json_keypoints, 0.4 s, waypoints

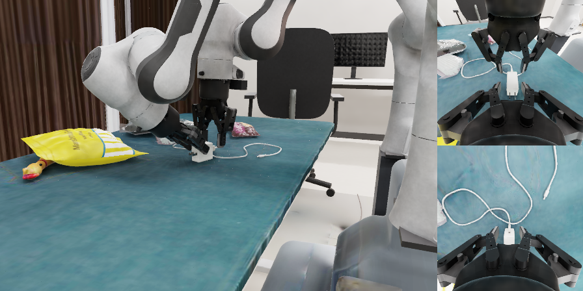R 480 23 47, 2 5 -100, -95 32 -1, 50. L 502 76 39, -29 -73 -62, -93 36 1, 50. Camera 124 833 244, 37 -90 -23, -92 -39 0
{"right": {"points": [477.1, 17.8, 167.1, 513.0, 11.9, 47.5, 446.4, 34.7, 47.1]}, "left": {"points": [536.3, 164.3, 112.7, 469.3, 88.6, 39.2, 534.5, 63.7, 38.6]}}

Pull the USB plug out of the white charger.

{"right": {"points": [478.2, 20.0, 159.9, 510.6, 8.2, 39.7, 444.7, 31.8, 40.1]}, "left": {"points": [528.1, 153.5, 104.6, 462.6, 80.3, 27.4, 528.1, 55.6, 26.9]}}
